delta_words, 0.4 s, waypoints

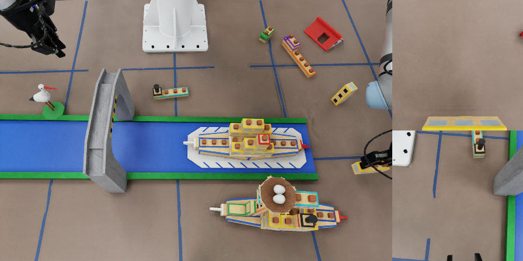R -376 594 535, 26 96 4, 16 0 -99, 29. L 577 716 230, 1 100 0, -99 1 -10, 77. Camera 791, 4 91 42, 100 -5 0

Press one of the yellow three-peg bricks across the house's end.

R right 0 open 1 L left 107 up 39 away 27 ccw 26 close 40
